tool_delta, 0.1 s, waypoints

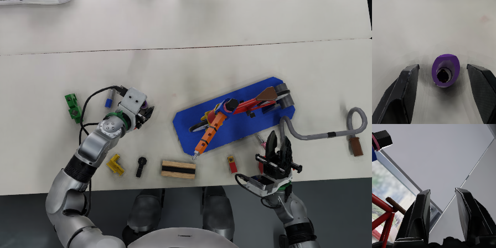R 190 662 68, -13 -67 73, 64 -62 -45, 23. L -127 844 183, 40 71 58, 83 -1 -56, 46. Camera 862, -1 99 15, 100 1 0

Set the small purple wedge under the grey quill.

R500500500500500500501 L500500500501500499455
